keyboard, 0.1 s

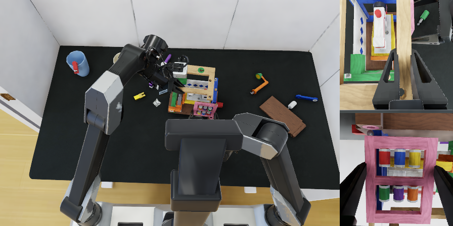R 124 890 374, 12 50 86, -99 -1 14, 83. L 35 770 416, 71 70 -10, -14 0 -99, 16. Camera 968, -1 92 39, 100 1 0

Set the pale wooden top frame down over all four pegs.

R> f2 x41 L> x16
